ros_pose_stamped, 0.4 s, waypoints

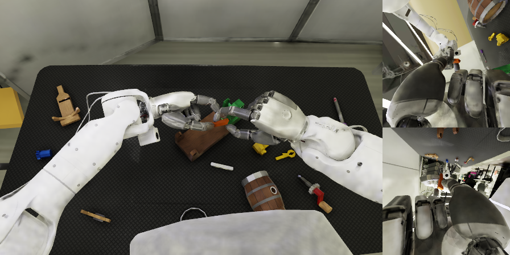R 450 -27 236, 23 82 -53, -49 -37 -79, 21, tips -38 -83 197, -36 -108 197, -18 -77 99, 1 -78 93, 19 -85 82. L 455 -2 218, -51 -83 -20, 84 -45 -29, 7, tips -40 90 190, -41 105 192, -21 74 101, -1 77 95, 18 83 84. Camera 176 52 786, 42 0 -91, 1 -100 0
right_pose: {position: {x: 0.4503, y: -0.0270, z: 0.2363}, orientation: {x: -0.828, y: 0.280, z: 0.023, w: 0.485}}
right_gripper: {position: 0.0210}
right_thumb: {thumb_x: -0.0385, thumb_y: -0.0825, thumb_z: 0.1968}
right_index: {index_x: -0.0359, index_y: -0.1084, index_z: 0.1966}
right_middle: {middle_x: -0.0185, middle_y: -0.0769, middle_z: 0.0992}
right_ring: {ring_x: 0.0013, ring_y: -0.0783, ring_z: 0.0932}
right_little: {little_x: 0.0191, little_y: -0.0848, little_z: 0.0820}
left_pose: {position: {x: 0.4546, y: -0.0020, z: 0.2182}, orientation: {x: 0.611, y: 0.474, z: -0.593, w: 0.223}}
left_gripper: {position: 0.0068}
left_thumb: {thumb_x: -0.0401, thumb_y: 0.0901, thumb_z: 0.1903}
left_index: {index_x: -0.0411, index_y: 0.1045, index_z: 0.1922}
left_middle: {middle_x: -0.0210, middle_y: 0.0742, middle_z: 0.1014}
left_ring: {ring_x: -0.0010, ring_y: 0.0768, ring_z: 0.0947}
left_little: {little_x: 0.0175, little_y: 0.0830, little_z: 0.0836}

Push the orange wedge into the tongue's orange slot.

right_pose: {position: {x: 0.4503, y: -0.0227, z: 0.2343}, orientation: {x: -0.826, y: 0.280, z: 0.024, w: 0.488}}
right_gripper: {position: 0.0109}
right_thumb: {thumb_x: -0.0370, thumb_y: -0.0853, thumb_z: 0.1954}
right_index: {index_x: -0.0348, index_y: -0.1050, index_z: 0.1951}
left_pose: {position: {x: 0.4544, y: -0.0022, z: 0.2184}, orientation: {x: 0.611, y: 0.474, z: -0.593, w: 0.223}}
left_gripper: {position: 0.0000}
left_thumb: {thumb_x: -0.0405, thumb_y: 0.0895, thumb_z: 0.1907}
left_index: {index_x: -0.0414, index_y: 0.1053, index_z: 0.1927}
left_little: {little_x: 0.0175, little_y: 0.0831, little_z: 0.0835}
